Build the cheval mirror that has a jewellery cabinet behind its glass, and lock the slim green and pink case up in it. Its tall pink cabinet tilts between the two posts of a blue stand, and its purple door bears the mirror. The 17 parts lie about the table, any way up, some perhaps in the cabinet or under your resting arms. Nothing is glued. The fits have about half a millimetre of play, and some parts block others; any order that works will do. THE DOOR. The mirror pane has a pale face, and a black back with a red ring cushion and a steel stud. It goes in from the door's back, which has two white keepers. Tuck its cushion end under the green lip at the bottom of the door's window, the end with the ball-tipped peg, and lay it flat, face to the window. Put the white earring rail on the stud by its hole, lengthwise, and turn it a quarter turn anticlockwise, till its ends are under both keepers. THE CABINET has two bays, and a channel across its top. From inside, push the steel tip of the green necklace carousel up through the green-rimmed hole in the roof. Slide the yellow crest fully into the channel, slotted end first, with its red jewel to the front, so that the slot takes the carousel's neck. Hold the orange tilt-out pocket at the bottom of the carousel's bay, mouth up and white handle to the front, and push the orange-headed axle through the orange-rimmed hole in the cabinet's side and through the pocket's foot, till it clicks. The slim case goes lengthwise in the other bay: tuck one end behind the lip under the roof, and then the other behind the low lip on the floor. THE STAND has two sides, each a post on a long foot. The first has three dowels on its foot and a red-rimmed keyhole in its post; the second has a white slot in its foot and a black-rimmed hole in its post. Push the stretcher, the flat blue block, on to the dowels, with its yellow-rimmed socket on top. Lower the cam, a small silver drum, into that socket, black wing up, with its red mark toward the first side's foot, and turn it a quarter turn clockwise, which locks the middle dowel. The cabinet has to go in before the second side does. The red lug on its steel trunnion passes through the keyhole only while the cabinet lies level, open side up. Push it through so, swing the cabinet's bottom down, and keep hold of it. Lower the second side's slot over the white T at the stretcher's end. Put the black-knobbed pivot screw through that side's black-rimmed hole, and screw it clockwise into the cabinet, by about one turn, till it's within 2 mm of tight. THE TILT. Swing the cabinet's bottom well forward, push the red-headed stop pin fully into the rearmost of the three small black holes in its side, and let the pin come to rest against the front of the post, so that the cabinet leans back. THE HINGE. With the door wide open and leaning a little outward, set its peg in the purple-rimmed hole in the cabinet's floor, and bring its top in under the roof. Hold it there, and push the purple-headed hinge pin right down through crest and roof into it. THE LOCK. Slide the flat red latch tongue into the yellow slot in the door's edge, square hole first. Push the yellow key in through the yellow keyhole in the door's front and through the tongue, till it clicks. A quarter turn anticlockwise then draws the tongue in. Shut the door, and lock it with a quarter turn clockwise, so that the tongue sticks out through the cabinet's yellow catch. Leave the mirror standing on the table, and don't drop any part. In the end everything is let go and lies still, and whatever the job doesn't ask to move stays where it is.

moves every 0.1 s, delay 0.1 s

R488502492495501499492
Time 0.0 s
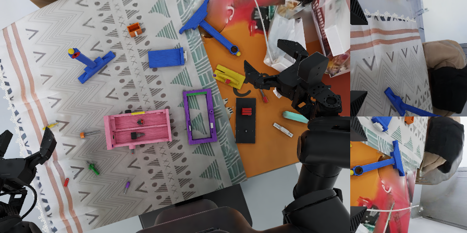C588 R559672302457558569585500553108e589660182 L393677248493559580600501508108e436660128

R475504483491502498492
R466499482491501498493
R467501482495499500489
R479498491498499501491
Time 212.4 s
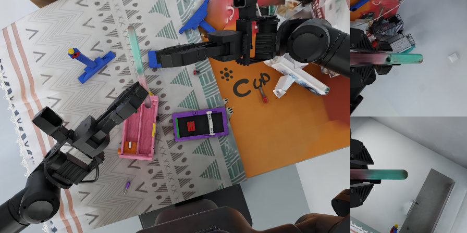C588 R491626283406479473470586540035e616604253 L482630269573494568529413460023e378619165

R507504501
R506504501
R503503500
R501502499
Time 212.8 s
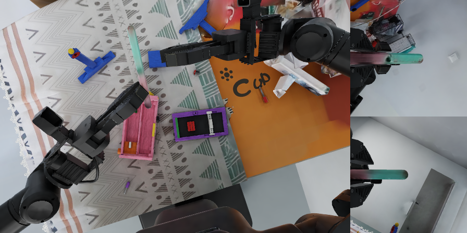C588 R493627283406479474470586540035e617604252 L482630269573494568529413460023e378619165

R501502499
R501502499
R501502499
R501502499
R501502499
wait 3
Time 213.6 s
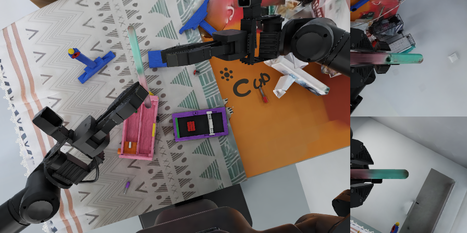C588 R493627283406479473470587540035e617604252 L482630269573494568529413460023e377616162

hold
L487502492498501504490
L475504485496501509490
L469503482495501511490
L482500488497501506490
L482502487497501507490
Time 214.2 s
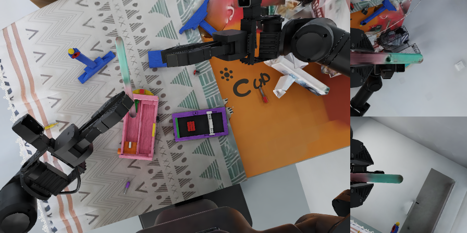C588 R493627283406479473470587540035e617604252 L472631263574507567539415465023e376603153

L478508480494502511490
L477506484495500511490
L481507483494501512490
L481513479492502515490
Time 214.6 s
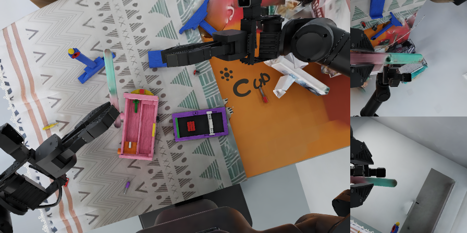C588 R493627283406479473470587540035e617604252 L464636255573524564551419472023e378591144

L480515480492502517490
L484517480492502517490e511471485
L487517481492501517490e510475490
L491520480491502517490
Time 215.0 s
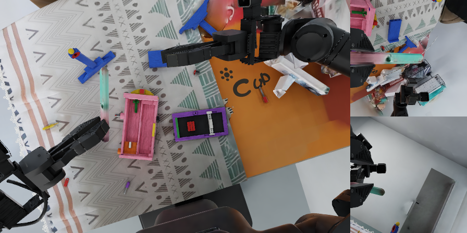C588 R493627283406479473470587540035e617604252 L456643247565549558570431480023e382581137

L495520481491502517490
L496520482491502517490
L501521482491503516490
L503522484492503516490
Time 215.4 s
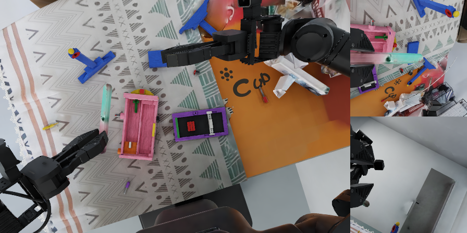C588 R493627283406479473470587540035e617604252 L453652240551572548585449486023e382578139

L507523485492503516490
L510524485491502516490
L515525486491503516490
L519526487491503515490
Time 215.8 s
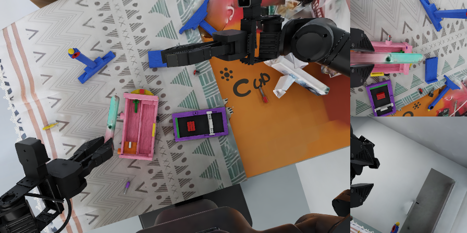C588 R493627283406479473470587540035e617604252 L455663234530588537595471490023e378592150

L524525489492503513490
L526524491492503511490
L524520492493502508490
L521516495495502506490
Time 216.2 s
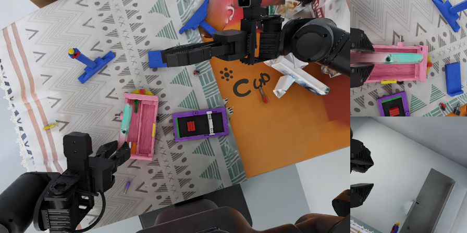C588 R493627283406479473470587540035e617604252 L463672231514595527599488490023e379621170

L518513497496501505490
L515511498497501504490
L510509498498502504490
L508508497498502504490
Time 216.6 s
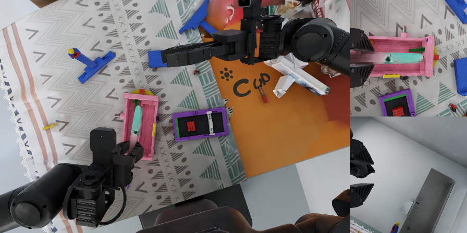C588 R493627283406479473470587540035e617604252 L469676231509597523599493489023e382626183

L506507498498501503490e501487522
L505506499499500503490
L505505499499500503490
L505505498
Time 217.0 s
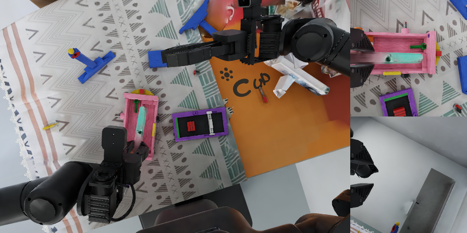C588 R493627283406479473470587540035e617604252 L472679231505598521599497489023e383622191

L504505498498501502490
L503504498e502490514
L501502499
hold
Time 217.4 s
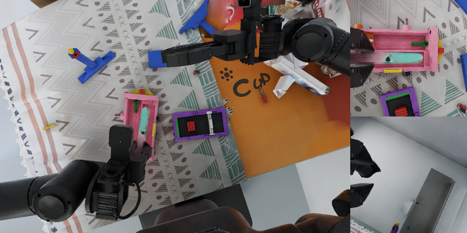C588 R493627283406479473470587540035e617604252 L473680231503598520599499488023e384620196

hold
hold
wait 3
L500507500
L500514501501499500490
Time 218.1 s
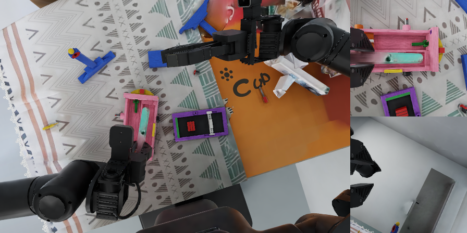C588 R493627283406479473470587540035e617604252 L473681231504598520599499488023e384619196

L500519500
L500519498500499500490e500499502
L500518500501499500490e500496503
L498516502
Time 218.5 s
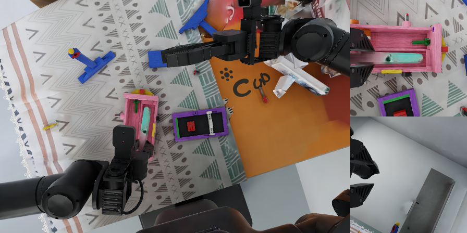C588 R493627283406479473470587540035e617604252 L474688231504597522599499490023e385621196

L499513504502499501490
L500510506503499500490
L501509505503500500490
L500508507504500500490e500497503
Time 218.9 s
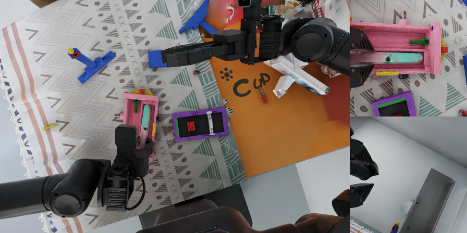C588 R493627283406479473470587540035e617604252 L474692234503596527600499490023e385622196

L500509503504500499490e499497500
L498509501505500500490
L498510498505499500490
L499510497504499500490
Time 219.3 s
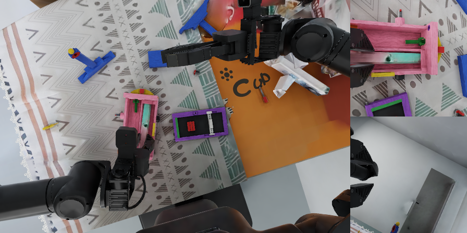C588 R493627283406479473470587540035e617604252 L474695236504594535600499490023e385622195

L499507496502500500514
L500503497500500500508
L500501499500500500506
hold
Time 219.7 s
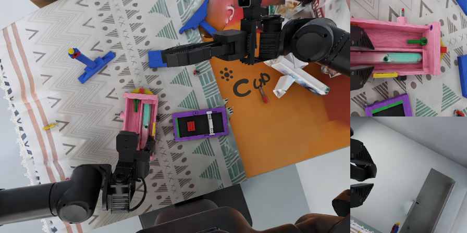C588 R493627283406479473470587540035e617604252 L474696235504593536600499490030e384624193

hold
hold
L499492496
L499483492
L498472490
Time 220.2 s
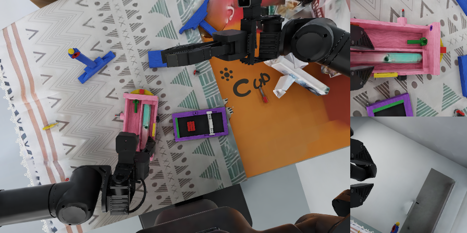C588 R493627283406479473470587540035e617604252 L474694233504593536600499490030e384622192

L498465489
L499477495
L500491501
L498499502
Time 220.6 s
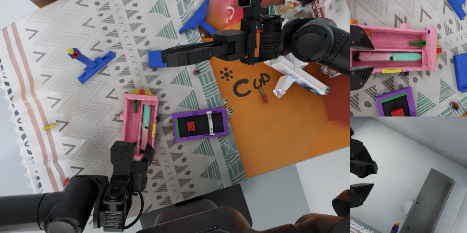C588 R493627283406479473470587540035e618604251 L474685230505593536599499490030e382620191

L498499502
L499499502
L499499502
L499499502
L498499502
L498499502
L499499502
hold
hold
L498499501
L498499501
L499500501
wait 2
R507500487
R514499475
R515501472
R509501483
